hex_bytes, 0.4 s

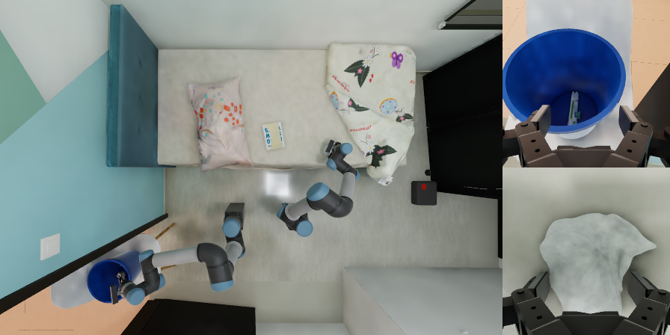R 611 1765 131, 0 100 0, 41 0 91, 76. L -781 1347 -669, -70 71 -9, -12 0 99, 68. Camera 1774, 0 100 0, 100 0 0

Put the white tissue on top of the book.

8078027BF8007EF7F7629800800800800800800347
